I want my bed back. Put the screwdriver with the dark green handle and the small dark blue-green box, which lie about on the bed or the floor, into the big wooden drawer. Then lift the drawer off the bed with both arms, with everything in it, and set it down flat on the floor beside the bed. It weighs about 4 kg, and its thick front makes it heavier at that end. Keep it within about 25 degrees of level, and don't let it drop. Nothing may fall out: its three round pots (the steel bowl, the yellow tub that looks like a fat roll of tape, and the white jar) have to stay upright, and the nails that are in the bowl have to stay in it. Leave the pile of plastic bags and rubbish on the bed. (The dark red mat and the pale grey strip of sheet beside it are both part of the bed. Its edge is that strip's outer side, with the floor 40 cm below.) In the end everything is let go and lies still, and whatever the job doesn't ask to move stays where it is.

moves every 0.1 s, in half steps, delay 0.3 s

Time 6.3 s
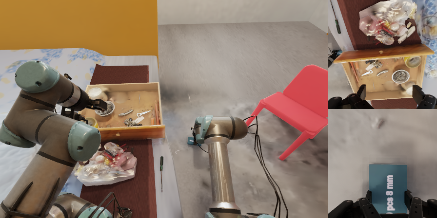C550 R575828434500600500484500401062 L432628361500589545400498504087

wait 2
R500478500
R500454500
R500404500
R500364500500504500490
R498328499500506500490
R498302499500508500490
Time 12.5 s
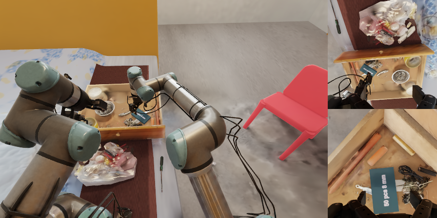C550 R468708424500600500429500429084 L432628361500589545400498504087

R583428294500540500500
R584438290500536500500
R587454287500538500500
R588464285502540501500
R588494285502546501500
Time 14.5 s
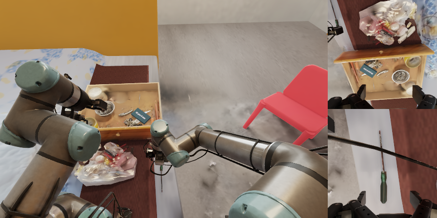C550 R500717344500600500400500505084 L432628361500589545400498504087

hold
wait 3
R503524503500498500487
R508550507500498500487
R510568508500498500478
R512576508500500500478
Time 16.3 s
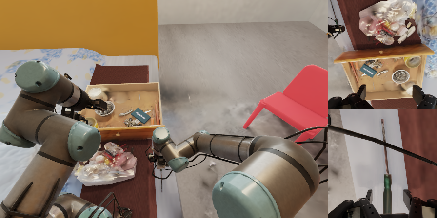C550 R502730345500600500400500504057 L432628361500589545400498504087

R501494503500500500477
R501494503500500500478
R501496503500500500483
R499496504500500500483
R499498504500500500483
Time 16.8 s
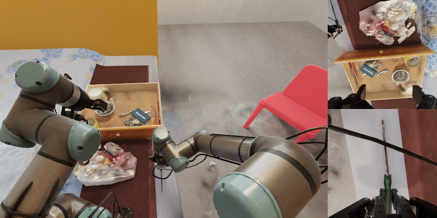C550 R502730344500600500400500504017 L432628361500589545400498504087

R499498504
hold
hold
hold
hold
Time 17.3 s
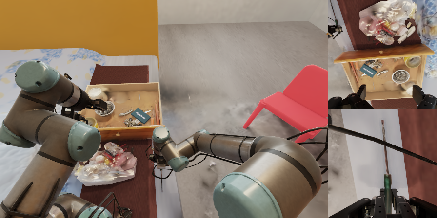C550 R502729345500600500400500504017 L432628361500589545400498504087

hold
R501476498
R501450498
R499400502501508503490
R498358506504518506490
R490328530507534511490
R484310554510548516490
R474318592513556519490
R465330625512560521490
R458360659513560519490
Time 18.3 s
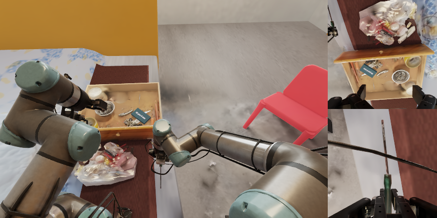C550 R501714346498600501401498511017 L432628361500589545400498504087

R451384682513558519490
R447414699511554518490
R445438711511550516490
R443460717510546516490
R442476721508542513490
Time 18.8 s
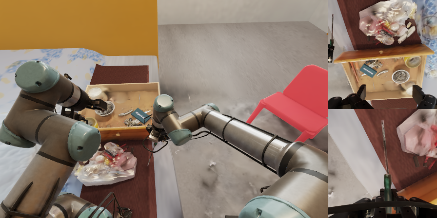C550 R496690366490599510409487539017 L432628361500589545400498504087

R441490723508540513490
R441500725506538513490
R441512723506536513490
R441520723506536513490
R440534720508538513490
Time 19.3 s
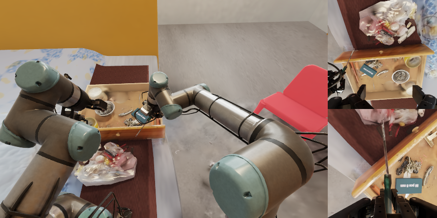C550 R487684398485597518422478559017 L432628361500589545400498504087

R441546718508540513490
R443566713510544514490
R446584708510548516490
R451616686508542513490
R457640669507536511490
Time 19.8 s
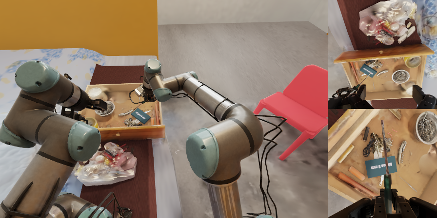C550 R478687432483595525437470572017 L432628361500589545400498504087

R466658630506524508490
R475666595503516505490
R484646560501508503490
R491622533
R496596518
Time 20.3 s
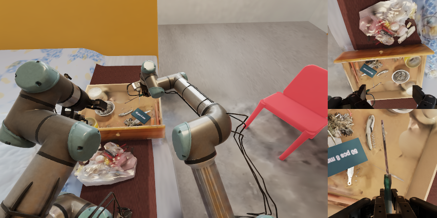C550 R471704459483593532454464581017 L432628361500589545400498504087

R499576508
R499554504500500500517
R499536502500500500517
R500524500500500500517
R501516498500500500517
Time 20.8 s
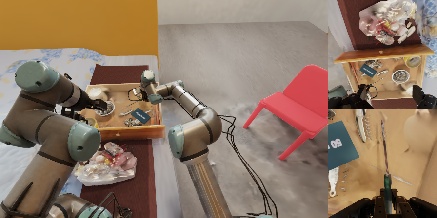C550 R469721465483593533457463582017 L432628361500589545400498504087

R501510498500500500517
R501508498
R501504498
hold
hold
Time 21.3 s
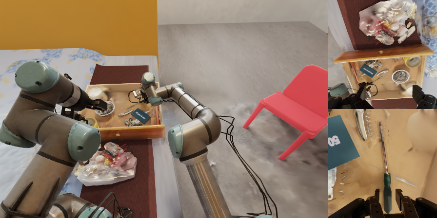C550 R469725465483593533457463582034 L432628361500589545400498504087

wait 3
R499476502 L484514516498500499500
R499452502 L471528530494498500500
R500418500499490497500 L442556561487498500500
R501384498498478493500 L419580585484496499500
R511376485492452485508 L397600607479496499493
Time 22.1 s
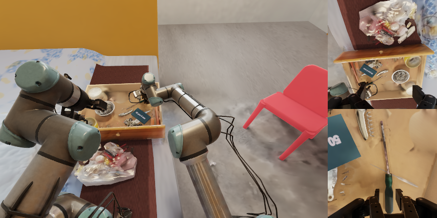C550 R469725465483593533457463582034 L432629361500589545400498504087

R520376471489428477508 L382612623477494499493
R539386445486410472513 L373620631477494499490
R555398421483400469513 L370624634475494498490
R576412392483396469514 L367626635475494498490
R591424370481394468511 L366628637475494498493
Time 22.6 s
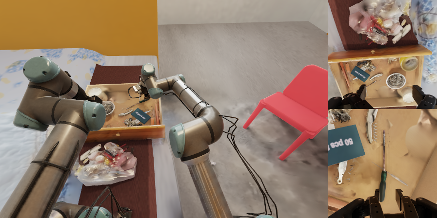C550 R470711463483595527441468574037 L420640374500593537400499502086

R604442351480400470513 L366628637475494498492
R612456339482404471510 L366628637475494498493
R611468341485416474510 L366628637475494498492
R608478346487424477507 L366630637475494498494
R591486372489442482506 L366630637475494498492
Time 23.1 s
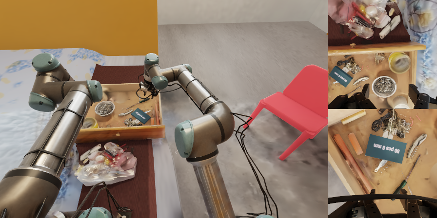C550 R482699447489599510407487535052 L401659395499597524400499499075

R572490395492454487500 L366630637473494498494
R548494432494470492500 L370626632475494498493
R530496459497482495500 L376620626475494498494
R516496478499492497500 L397602603479496499495
R508496490 L416584584484496499500
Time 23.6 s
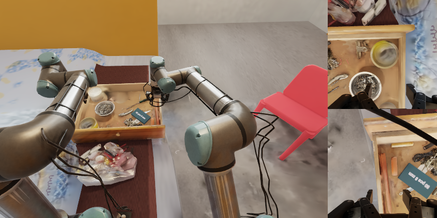C550 R496696426499600501400499500061 L381678416500599511400500496067

R503496497 L442556555490498499500
L464536532494498500500
L480520517
L489510507
L494506504
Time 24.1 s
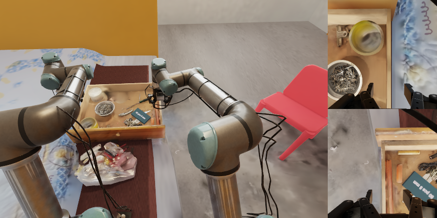C550 R499695422500600500400500494062 L367692431500600502400500494061

L497502501
hold
hold
hold
hold
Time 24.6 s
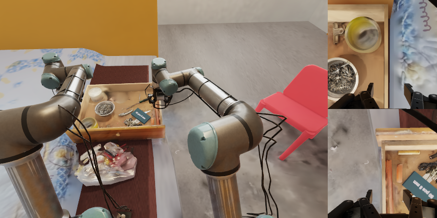C550 R499695422500600500400500494062 L365694432500600500400500493061

R503524503500498500493 L501524504500500500493
R506548506500498500493 L501548509500500500493
R510590509500498500482 L503588511500500500482
R511628510500498500482 L504622512500498500482
R508642507500498500477 L504636508500500500477
R505648504500498500480 L504642506500500500480
R504626501500498500485 L504622501500500500484
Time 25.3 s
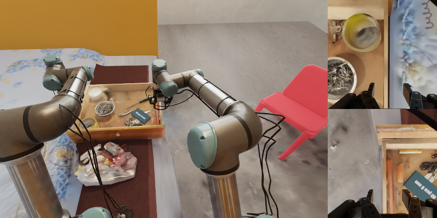C550 R499699423500600500400500494056 L365699433500600500400500493056

R503606499500500500491 L504600501500500500490
R503572499498500499495 L503568499500500500494
R501546498 L503542499
R501528498 L503524499
R501516498 L503512499
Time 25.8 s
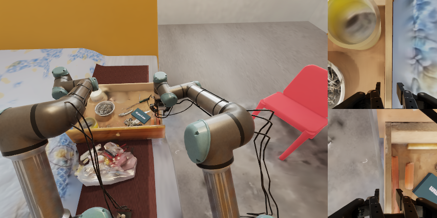C550 R500718424500600501400500493035 L365717434500600501400500493034

R501510498 L503508499
R501508498 L503504499
R501506498
R501504498
hold
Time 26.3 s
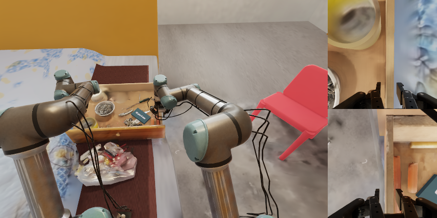C550 R500722424500600500400500493034 L365721434500600501400500493034

hold
hold
hold
hold
hold
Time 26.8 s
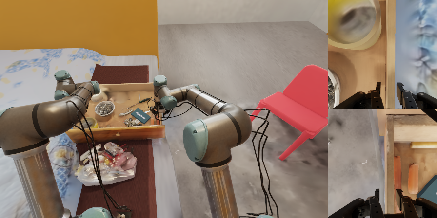C550 R500723424500600500400500493034 L365722434500600500400500493034

R500498500502500501466 L499496502500500500466
R500496500502500501466 L499496502500500500466
R499496502502500501466 L499496502500500500466
R499494502 L499496502
R499494502500500500475 L499496502500500500475
R502496501500500500489 L500496500500500500488
R500488500500500500489 L499488502500500500488
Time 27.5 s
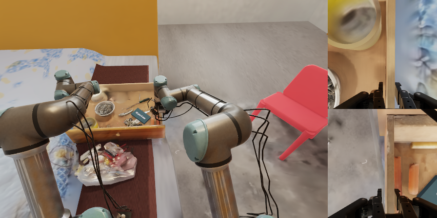C550 R500723424500600500400500493018 L365721434500600500400500493018

R500480500500500500489 L499482502500500500488
R499468502 L499470502
R499458504 L499458504
R498450506 L497450503
R498446506 L497446503
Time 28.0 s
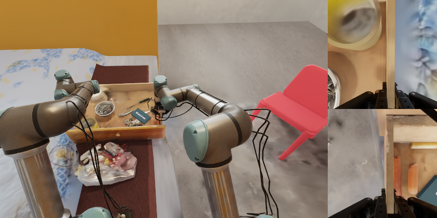C550 R501723423500600500400500493011 L365721434500600499400500493012

R499448504 L497448503
R499452504 L497450503
R499462504 L497460503
R499474504 L497472501
R499482504 L497480501
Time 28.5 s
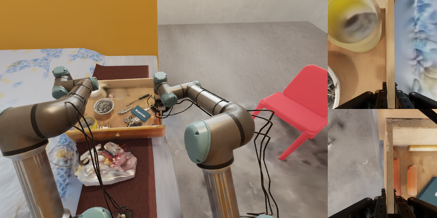C550 R501716423500600499400500493011 L365715434500600499400500493012

R499488504 L497486501
R499492504 L497490503
R499492504 L497490503
R499494504 L497492503
R499496504 L497494501
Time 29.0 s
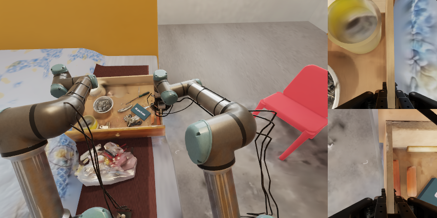C550 R501713423500600499400500493011 L365712434500600499400500493012

hold
hold
hold
hold
hold
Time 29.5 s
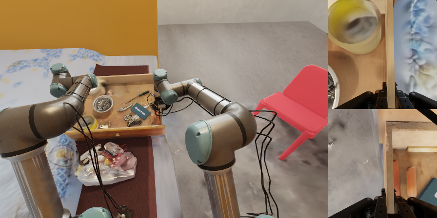C550 R500712424500600500400500493011 L365711434500600500400500493012

hold
R501506498 L500508500
R503512499 L500514500
R503522499 L500524500
R503532499 L501534498
R503542497 L501546496
R503550497 L501554496
R503552497 L502556494
R503552497 L502554494
R503546497 L502548494
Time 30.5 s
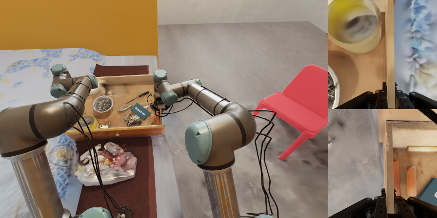C550 R500714424500600501400500493011 L365712435500600501400500493012

R503540497 L502544494
R503532497 L502536494
R503526497 L502528494
R503520497498500499523 L502522494
R504514495498500499523 L501518496
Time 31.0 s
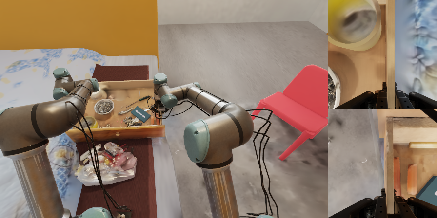C550 R500720424500600501400500493011 L365718435500600501400500493012

R504512495498500499523 L501516496
R504510495498500499523 L501514496
R504510480498500499520 L501510496
R500500500500500500500 L500500500
R500500500
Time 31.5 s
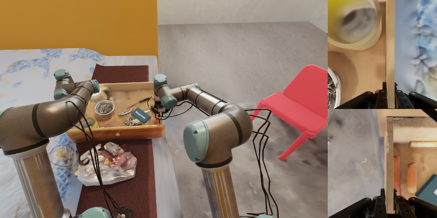C550 R500721424500600501400500493022 L365720434500600501400500493012

R498496506
R499496504
R499496504
hold
hold
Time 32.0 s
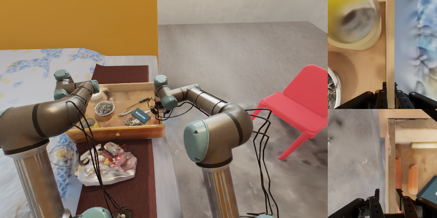C550 R501722424500600501400500493034 L365721434500600500400500493012

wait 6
R500504481
R500506462
R502508437
R502510418498500499500
R502510418
R502510425
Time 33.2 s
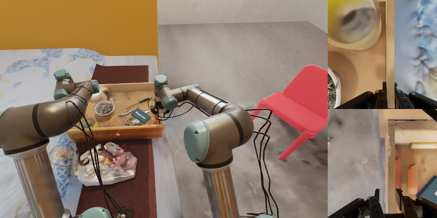C550 R501722423500600501400500493034 L365721434500600500400500493012

R501508446
R501506465
R501504479
R499502489
R500500494
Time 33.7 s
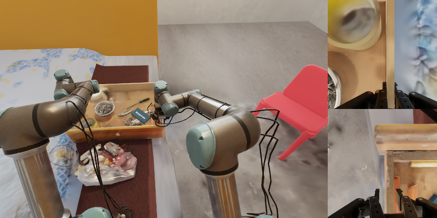C550 R501723412500600500400500493034 L365721434500600500400500493012

hold
hold
hold
hold
hold
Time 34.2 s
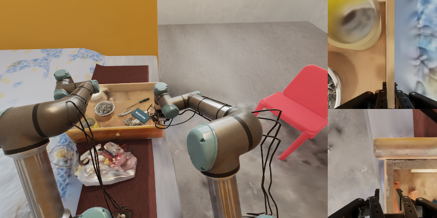C550 R501723410500600500400500493034 L365721434500600500400500493012

hold
hold
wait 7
R500500500500498500466
R500500500500498500466
R500500500500500500466
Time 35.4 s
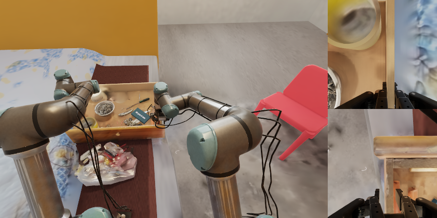C550 R501723410500600500400500493034 L365721434500600500400500493012

R500498500
R500498500500500500475
R500496500500500500489 L500498500
R500490500500500500489 L500490500
R500482500500500500489 L500482500
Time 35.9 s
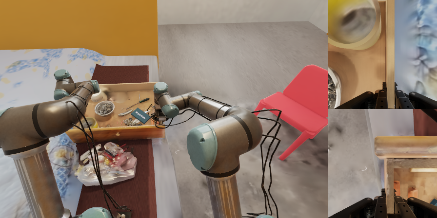C550 R501723410500600500400500493011 L365721434500600500400500493012

R500470500 L500472500
R499458502 L501460503
R499448504 L501448504
R498442506 L501442504
R499444504 L501444504
R501446504 L501448504
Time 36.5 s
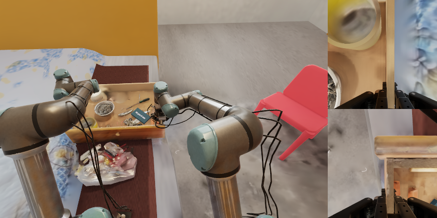C550 R501722409500600499400500493011 L365719434500600499400500493012

R501456504 L501458504
R501468504 L501468504
R500476506 L501478504
R500482506 L501484504
R500486506 L501486504
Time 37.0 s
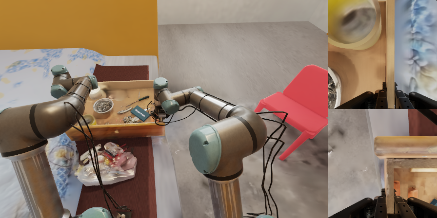C550 R501715409500600499400500493011 L365713434500600499400500493012

R500486506 L499488504
R501488504 L499488504
R501488504 L501488504
R501488504 L501490503
R501490504 L501492503
R501494504 L499494502
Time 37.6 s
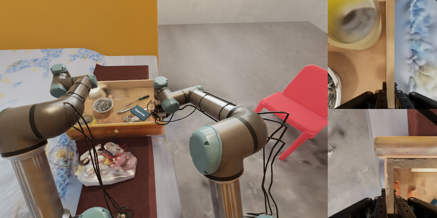C550 R501714410500600499400500493011 L365712434500600499400500493012

R499496502
R499496502
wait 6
R512496502 L512498502
R525494502 L525496502
R551492504 L550494502
R574494505 L575496502
R607492508 L606494503
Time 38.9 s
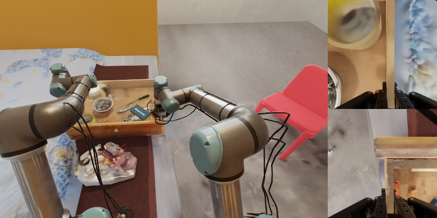C550 R501713410500600500400500493011 L365710434500600500400500493012

R633492510 L633494504
R663490511 L663492505
R685490513 L685492506502498501490
R701488511 L700492507
R709488512500498500490 L708492507
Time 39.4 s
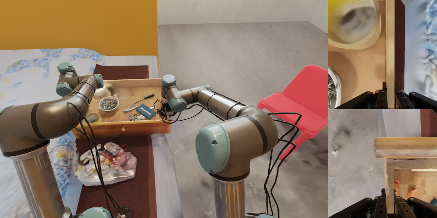C550 R513712411500600500400500492011 L377710435500600500400500493012

R713488511 L713492505
R716488510 L714492503
R715488506 L715492499
R716488502 L716492495
R716490495 L714492488498498499490
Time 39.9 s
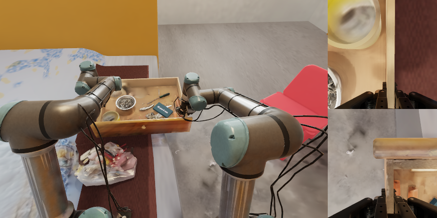C550 R543710413500600500400500492011 L406708436500600501400500492012

R716490489 L714492482
R715490480 L715494474
R715492474500498500490 L714494465
R713492467 L712494456
R713492461 L710496449
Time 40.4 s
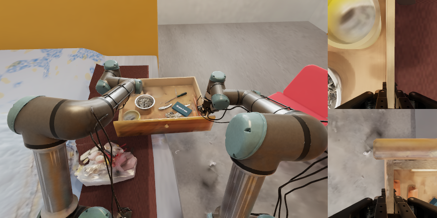C550 R575708414500600500400500491011 L439706436500600501400500492012

R710492451 L709496440500498500490
R708492444 L708498436
R707494435 L705498427
R705494428 L703498421
R701496421501498498490 L700500412
